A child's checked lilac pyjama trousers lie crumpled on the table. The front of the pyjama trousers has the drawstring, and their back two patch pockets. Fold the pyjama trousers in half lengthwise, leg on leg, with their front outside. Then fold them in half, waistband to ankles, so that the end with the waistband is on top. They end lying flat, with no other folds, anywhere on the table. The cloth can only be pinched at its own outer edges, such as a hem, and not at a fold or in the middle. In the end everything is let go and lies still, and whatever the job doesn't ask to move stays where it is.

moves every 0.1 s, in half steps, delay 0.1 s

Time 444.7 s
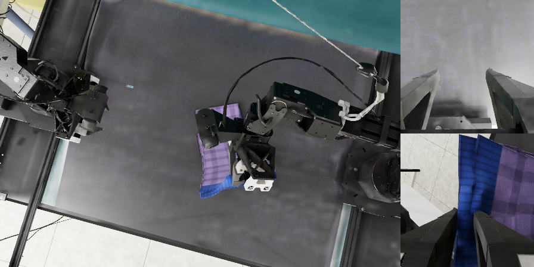C580 R513684256473574439485560579011 L438721297540591489475499403043

R492354401466516505490
R497350402464512506490
R498346406463510508490
R500348410462506506490
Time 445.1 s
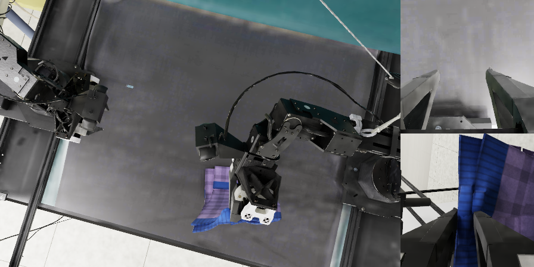C580 R511663240468561428497576565011 L438721297540591489475499403043

R501352412461506507490
R503374420464502504490
R505388429466500505490
R504412446475500506490
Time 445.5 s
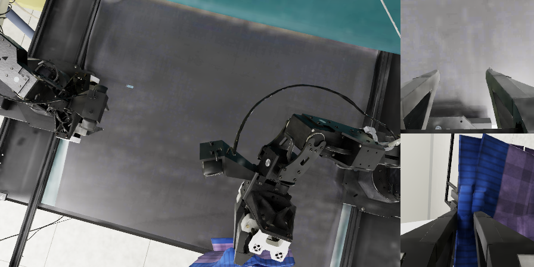C580 R511641227464544418500588548011 L438721297540591489475499403043

R505428458479500507490
R506448472485500505490
R506462480491500506490
R503474487495500505490
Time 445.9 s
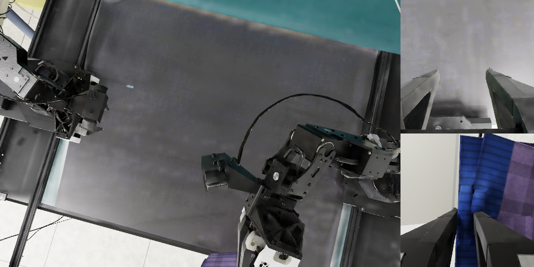C580 R511632221463535414500593538011 L438721297540591489475499403043

R503480487497498505490
R504484489497498505490
R506484488497498505490
R504486491
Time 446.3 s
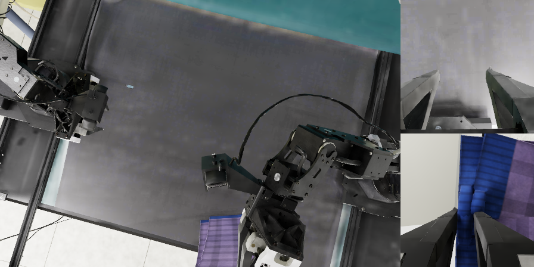C580 R511631221463534414500593537011 L438721297540591489475499403043

R504486491
R504488491
R505490495
R500496498
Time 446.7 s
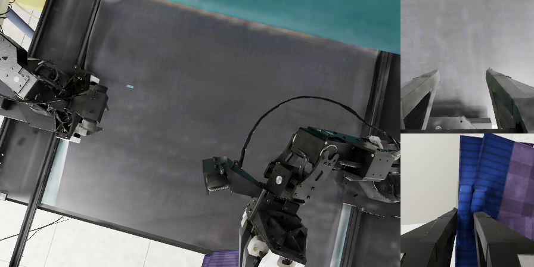C580 R511629220463533413499593536011 L438721297540591489475499403043

hold
hold
hold
hold
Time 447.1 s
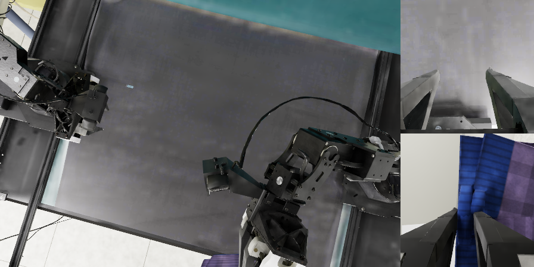C580 R511629220463533413498593536011 L438721297540591489475499403043

R499508506
R500518510502500502490
R502526520
R505526530504502501490
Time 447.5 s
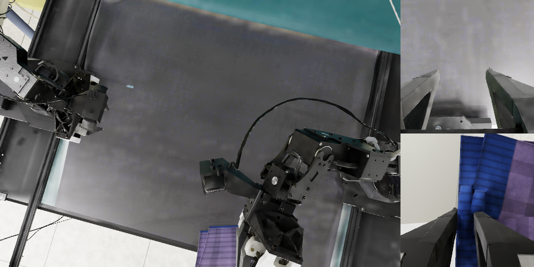C580 R511632220464533413498593536011 L438721297540591489475499403043

R505528540506502501490
R506530544506502501490
R505536552506502501490
R505542560506502501490
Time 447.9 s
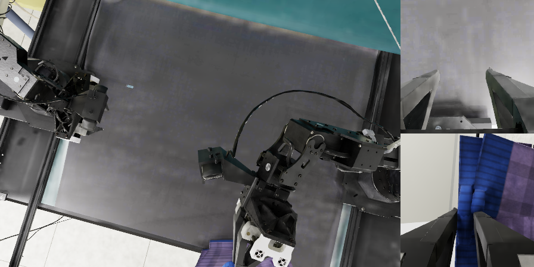C580 R510637225463536414498592539011 L438721297540591489475499403043

R503552577508500500490
R504556589510502500490
R503564606512502499490
R501566616513502501490
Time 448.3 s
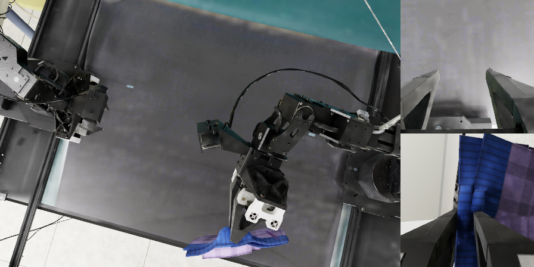C580 R509647238463540416496590544011 L438721297540591489475499403043

R500574621514502499490
R496584622514502497490
R494594618515500495490
R495596616515500495490
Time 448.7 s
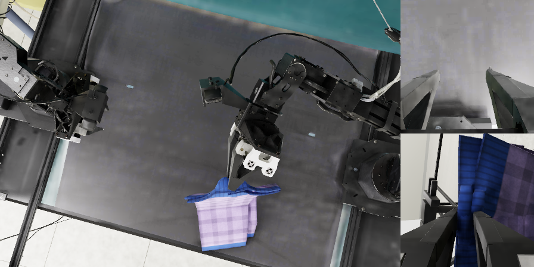C580 R509658258462546420494585552011 L438721297540591489475499403043

R497600613515500495490
R498602611513502495490
R498602611514502497490
R500602611516502497490
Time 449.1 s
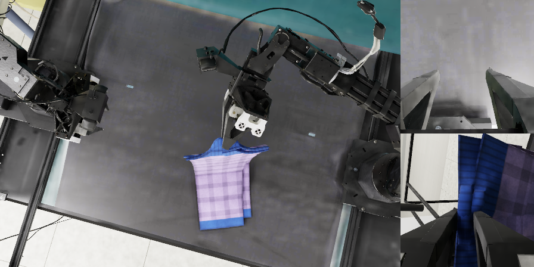C580 R507674277461554425494580560011 L438721297540591489475499403043

R502604608515500495490
R502604608515500495490
R502598608516502497490
R501594606516502498490
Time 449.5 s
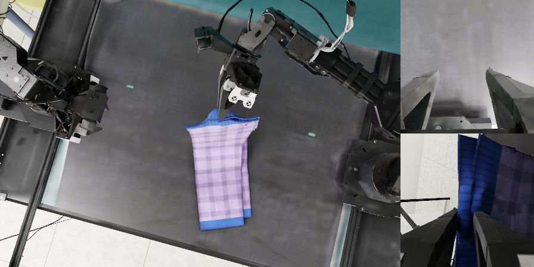C580 R506692295462561430494574568011 L438721297540591489475499403043

R502592608516502500490
R502592610516502500490
R501590613516502500490
R501586613516500498490
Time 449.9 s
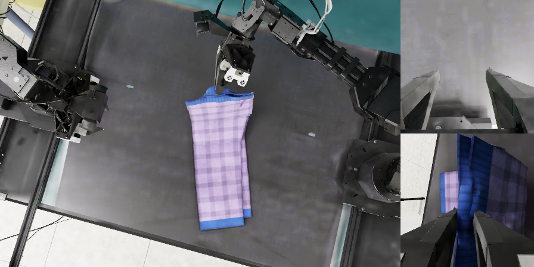C580 R505709313462567437494567574011 L438721297540591489475499403043

R502588610516500498490
R504590610516500500490
R504584593516500500490
R506576581516502500490
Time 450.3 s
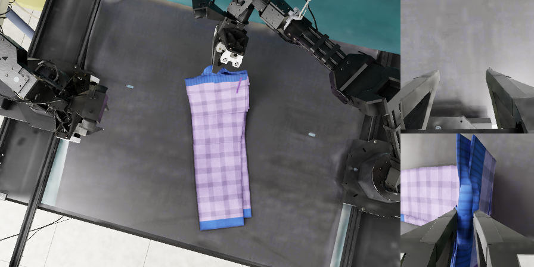C580 R504726331461573443493559580011 L438721297540591489475499403043

R505562560515502501490
R505554548512500499490
R506538536510502500490
R508530525508500500490
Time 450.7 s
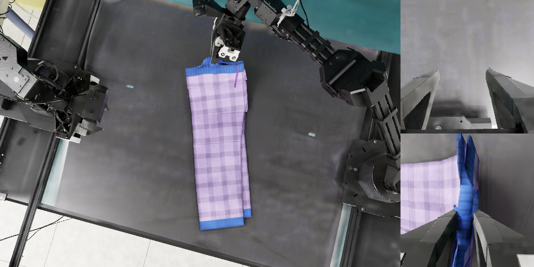C580 R503738340461577449493552585011 L438721297540591489475499403043

R510518518
R513514511
R512506510
R514504509
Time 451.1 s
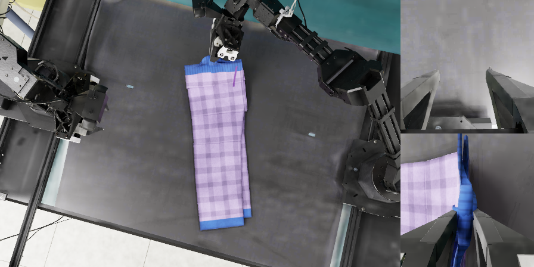C580 R503742342460578452492549587011 L438721297540591489475499403043

R513502505
R514496509
R514498507
R514496507
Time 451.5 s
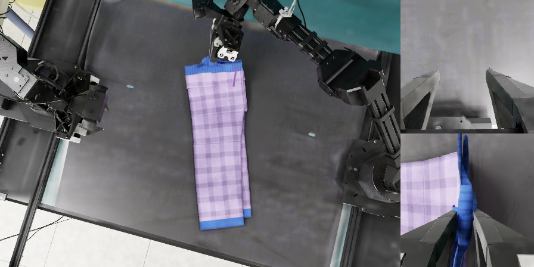C580 R503742342460578452493550587011 L438721297540591489475499403043

R512496506
R507494503
R504494499
R500494498
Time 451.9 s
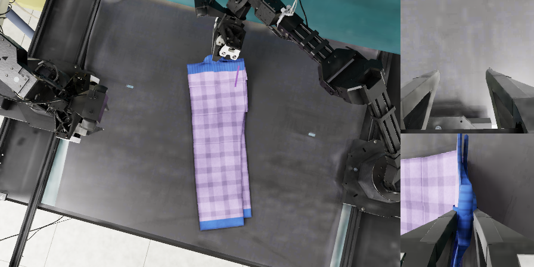C580 R504743343461578452494550586011 L438721297540591489475499403043

R500492498
R500492500
R500494500
R498490502
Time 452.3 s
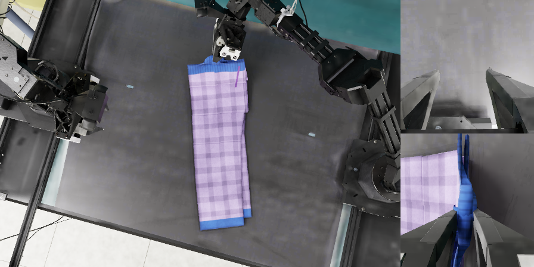C580 R505743343461578451494551586011 L438721297540591489475499403043

R498490500
R498492500
R498496500
hold
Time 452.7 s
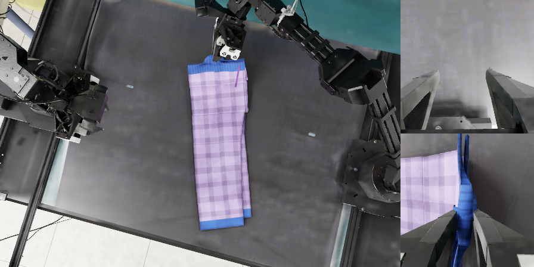C580 R505743343461578451494550586011 L438721297540591489475499403043

hold
L519506485502496500500
L538512469500494500500
L567518440500494500500
L587522423498492500500
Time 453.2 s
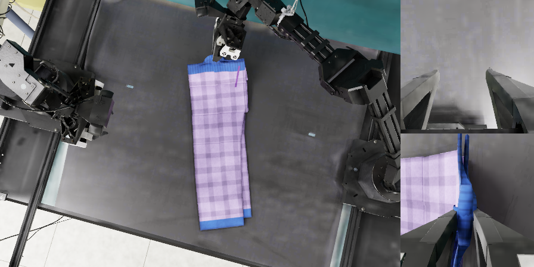C580 R505743343461578451494550586011 L442723293540591491478499402043

L597526413498490500500
L599526410498490500500
L599524410498490498500
L599522410498490498500
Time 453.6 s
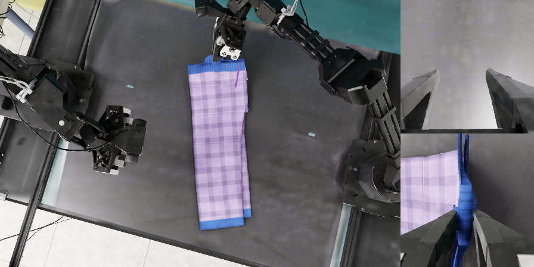C580 R505743343461578451493550586011 L458729279538592493485499401043

L601522410498490498500
L600520408498490498500
L600520408498490498500
L598518408498490498500
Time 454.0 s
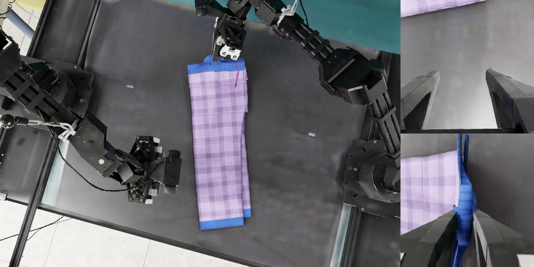C580 R505742343461578452493550586011 L475736263537593496492499400043

L599514410496488499500
L599512412496488499500
L599510410496488499500
L599508410495488497500
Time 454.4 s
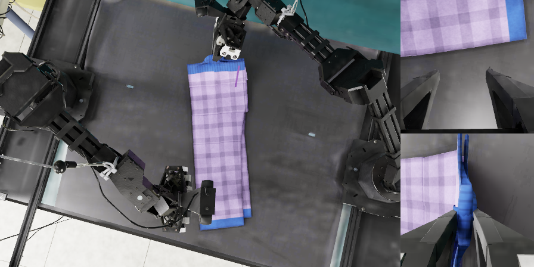C580 R505742343461578452493550586011 L493742247536593498499499400043

L583500422495490497500
L569494433495492497500
L548484450495494497500
L535478464495496495500
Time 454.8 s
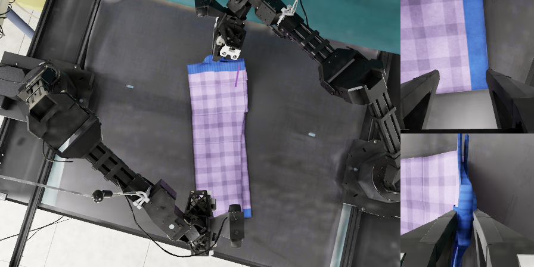C580 R505742343461578452493550586010 L507749235535594500505498400043

L523470474495498495500
L515466482495498495500
L507464486497500495500
L504462491497500495500
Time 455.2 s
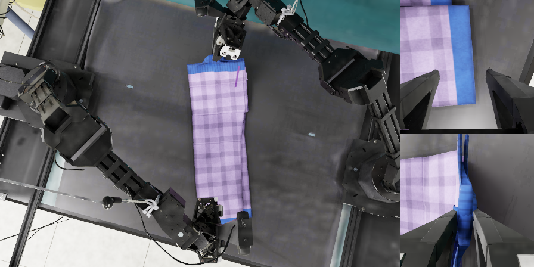C580 R505742343461578452493550586010 L511750232535594501507498400043

L503462493495500495500
L502460491495500495500
L505460495494500493500
L505462495494500493500
L501468494
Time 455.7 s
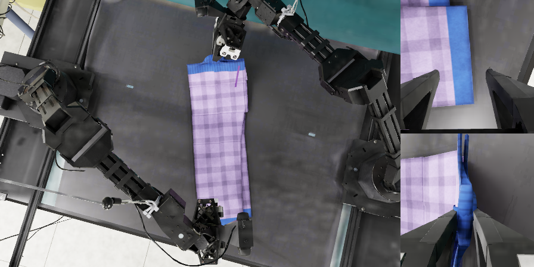C580 R505742343461578452493550586010 L511749231535594500507498400043

L500476498
L500488500
hold
hold
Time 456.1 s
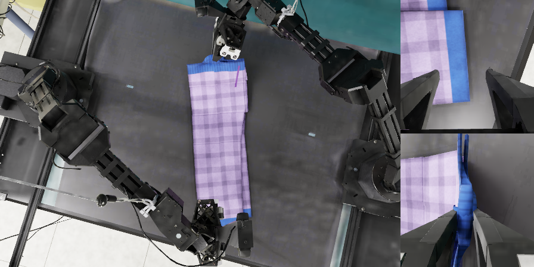C580 R505742343461578452493550586010 L511746230537593499506496400043

hold
hold
hold
L500522500500494502493
L502546498500490500493
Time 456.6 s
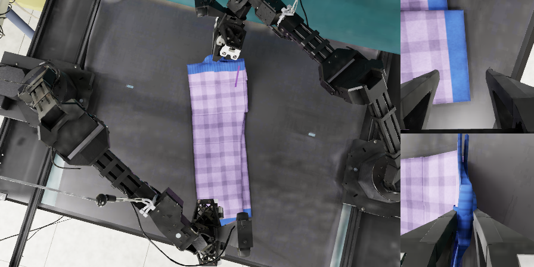C580 R505742343461578452493550586010 L511746231537593499507496400041

L502568498502490502492
L497580497505494503495
L495568497505498503500
L496560501
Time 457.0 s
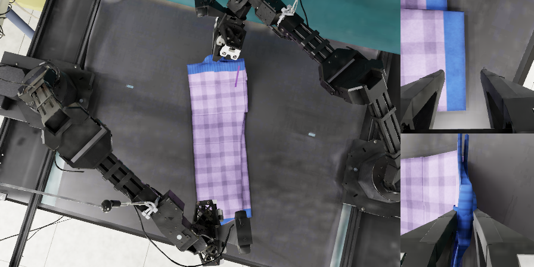C580 R505742343461578452493550586010 L512751230539592500513494401033

L495556503
L494558501
L495556505503500505500
L495552503
